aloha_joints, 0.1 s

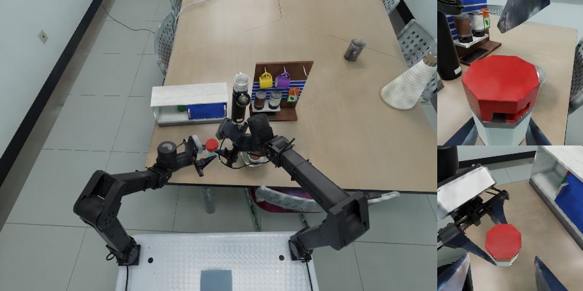R joints 27 86 68 -21 -31 -24, 336 -36 202, 35 76 -55, 91 -41 0, 63. L joints -28 101 44 42 38 11, 347 3 123, 39 -89 -21, -92 -40 0, 44. Camera -88 -31 921, 50 0 -87, -3 -100 -2
[-0.492, 1.759, 0.765, 0.731, 0.655, 0.191, 0.50, 0.469, 1.498, 1.181, -0.365, -0.533, -0.427, 0.72]

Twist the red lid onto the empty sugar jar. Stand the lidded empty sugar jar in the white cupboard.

[-0.491, 1.759, 0.765, 0.731, 0.655, 0.191, 0.36, 0.467, 1.502, 1.178, -0.375, -0.548, -0.434, 0.72]
